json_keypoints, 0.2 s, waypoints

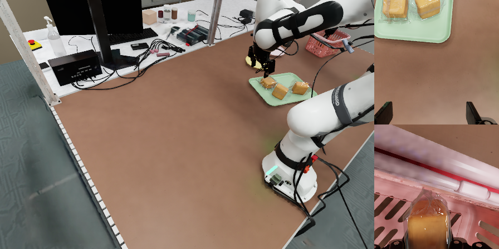R 463 -806 48, 10 -28 -96, 14 -95 29, 42. L 338 351 253, -7 -30 -95, -97 25 0, 89. Camera -44 1165 767, 47 -48 -75, -63 -77 10
{"right": {"points": [451.4, -773.0, 163.0, 458.9, -777.3, 39.3, 467.8, -835.7, 57.3]}, "left": {"points": [347.2, 387.0, 367.2, 285.5, 363.9, 253.1, 391.0, 337.2, 253.4]}}

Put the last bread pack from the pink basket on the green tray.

{"right": {"points": [441.0, -759.9, 196.4, 448.3, -763.8, 72.8, 456.9, -822.4, 90.6]}, "left": {"points": [346.7, 386.2, 366.9, 285.3, 363.8, 252.5, 390.7, 336.8, 253.0]}}
